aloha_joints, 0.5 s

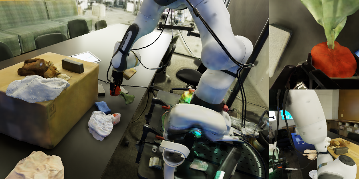R joints -33 48 5 -118 -5 167 -21, 490 -246 77, 1 2 -100, 8 100 3, 70. Camera 177 666 688, 17 -84 -51, -94 -29 16
[-0.570, 0.845, 0.090, -2.054, -0.083, 2.910, -0.372, 0.80]

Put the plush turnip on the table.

[-0.530, 0.947, 0.055, -1.960, -0.102, 2.925, -0.366, 0.34]
